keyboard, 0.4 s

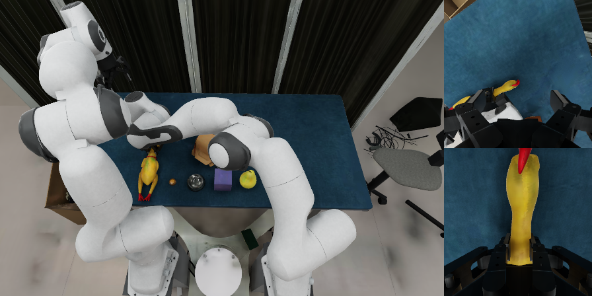R -323 1061 607, 0 99 -14, 100 0 -2, 22. L -416 813 775, 17 98 -9, 53 -1 85, 85. Camera 1090, -1 86 51, 100 1 0

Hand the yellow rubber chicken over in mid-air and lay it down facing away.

R> x16
